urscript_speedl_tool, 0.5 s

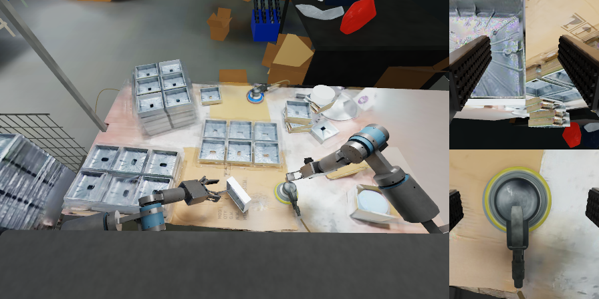R 305 751 359, -4 96 26, 99 0 17, 91. L -20 804 345, 57 71 42, -59 1 80, 55. Base. Camera 905, 0 83 56, 100 0 0

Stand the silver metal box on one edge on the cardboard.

speedl(in_tool([0.000, 0.000, 0.000, 0.00, 0.00, 0.00]), a=5) # right
rq_move(0) # right
speedl(in_tool([0.004, -0.001, -0.159, 0.00, 0.01, 0.00]), a=5) # left
rq_move(102) # left
set_base([0.000, 0.000, 0.000])
